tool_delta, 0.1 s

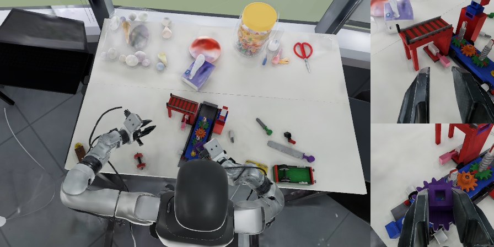R 73 878 274, -54 52 67, 79 3 61, 22. L -109 836 347, 74 39 55, 61 -2 -80, 21. Camera 993, 2 92 39, 100 -2 0

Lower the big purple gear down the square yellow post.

R503491507502501498486 L500500500500500500501
